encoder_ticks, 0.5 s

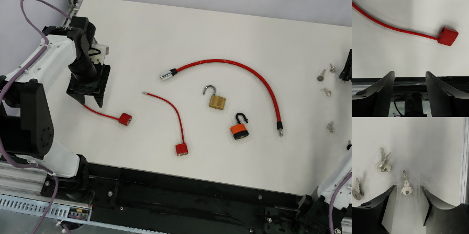R joints -22 130 92 -11 -16 -16, 526 -478 27, 69 2 -72, 1 -100 -1, 35. L joints 3 84 62 -60 2 3, 237 317 112, 15 -1 -99, 0 -100 1, 48. Camera -197 6 867, 48 7 -87, 16 -99 1
1799,3529,3093,1927,1867,1864,35,2084,3009,2749,1364,2071,2085,48

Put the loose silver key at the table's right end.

1829,3301,3056,1758,1889,1889,36,2084,3009,2749,1364,2071,2085,49
